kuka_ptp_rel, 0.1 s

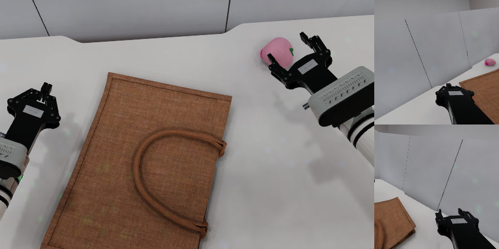R joints 12 117 -112 -71 62 -5 -58, 514 -145 160, 92 28 -27, 36 -88 31, 62. L joints -43 -101 56 -34 -143 -76 179, 507 289 124, 93 -29 -21, -35 -88 -31, 3. Camera 99 86 785, 42 -5 -90, -12 -99 0

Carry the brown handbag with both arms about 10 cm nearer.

R: PTP_REL {A1 -2.62, A2 2.78, A3 2.25, A4 -2.72, A5 -3.22, A6 4.67, A7 -1.05}
L: PTP_REL {A1 -0.36, A2 0.59, A3 0.92, A4 -0.95, A5 0.67, A6 -0.49, A7 0.97}
L: GRIP(2.0)
